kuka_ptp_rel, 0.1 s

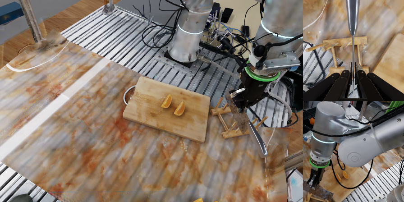R joints 32 -7 23 129 9 49 11, 306 334 148, -9 15 -99, 60 -78 -17, 5. Camera 853 200 693, -57 -22 -79, -49 86 12

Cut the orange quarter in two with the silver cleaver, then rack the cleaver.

PTP_REL {A1 0.28, A2 -1.48, A3 -0.17, A4 0.69, A5 -0.46, A6 2.01, A7 0.19}
GRIP(0.5)
